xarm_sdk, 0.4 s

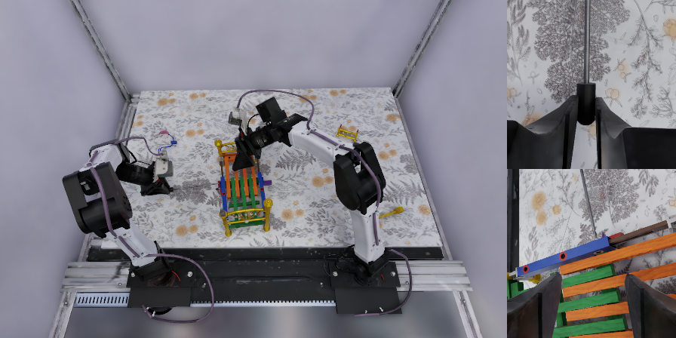R 324 81 144, -15 87 -48, 89 -9 -44, 53. L 267 317 65, 9 -71 -70, -99 -13 0, 15. Camera -180 10 949, 51 2 -86, 0 -100 -2
right.set_servo_cartesian([323.6, 81.5, 143.8, -136.9, -49.4, 48.7])
right.set_gripper_position(527)
left.set_servo_cartesian([266.7, 317.1, 64.8, 179.8, -45.8, -82.4])
left.set_gripper_position(148)

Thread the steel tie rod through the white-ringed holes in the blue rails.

right.set_servo_cartesian([323.7, 81.5, 143.9, -136.8, -49.5, 48.7])
right.set_gripper_position(531)
left.set_servo_cartesian([266.1, 316.7, 66.8, 180.4, -45.3, -82.6])
left.set_gripper_position(0)
